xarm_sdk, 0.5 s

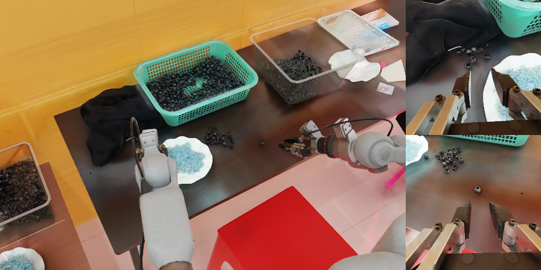R 525 -35 65, 77 25 -59, 31 -95 0, 28. L 711 345 73, 74 -21 -64, -27 -96 0, 28. Camera -50 591 1031, 57 -33 -75, -50 -87 0
right.set_servo_cartesian([524.8, -35.2, 64.9, -180.0, -53.9, 17.9])
right.set_gripper_position(239)
left.set_servo_cartesian([711.1, 345.1, 73.3, -180.0, -50.3, -15.9])
left.set_gripper_position(240)

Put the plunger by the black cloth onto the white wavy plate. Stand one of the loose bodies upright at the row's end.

right.set_servo_cartesian([534.8, -31.2, 64.6, -180.4, -49.3, 17.2])
right.set_gripper_position(226)
left.set_servo_cartesian([729.2, 332.1, 68.6, -180.3, -49.2, -13.3])
left.set_gripper_position(226)
